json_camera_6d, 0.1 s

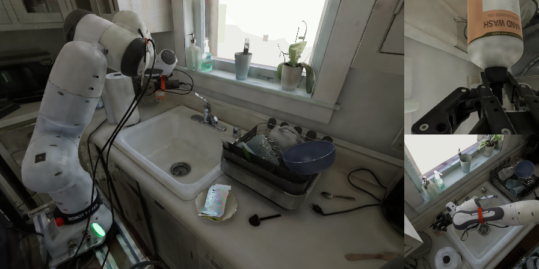R -260 -341 1199, -32 0 95, -93 17 -32, 26. Camera 589, -1 -84 -55
{"arm": {"position": [-0.260, -0.341, 1.199], "rotation": [0.166, 0.985, 0.051, -0.932, 0.173, -0.319], "gripper": 0.026}}

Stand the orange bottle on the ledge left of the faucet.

{"arm": {"position": [-0.210, -0.314, 1.178], "rotation": [0.087, 0.996, -0.002, -0.991, 0.086, -0.102], "gripper": 0.000}}
